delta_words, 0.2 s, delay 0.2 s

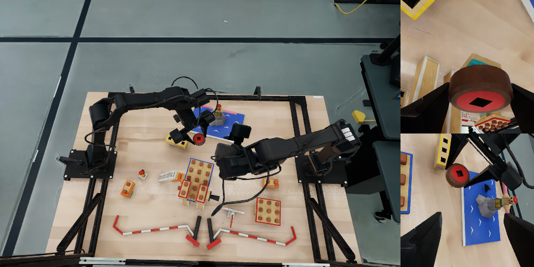R 82 782 316, -43 68 59, 25 -54 80, 54. L -9 912 400, 35 86 -36, 84 -12 53, 51. Camera 1034, 0 91 42, 100 0 0

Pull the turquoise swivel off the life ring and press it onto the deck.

R down 1 tipaway 0 close 1 L left 3 up 16 near 16 tipaway 4 cw 9 tipright 4 close 40
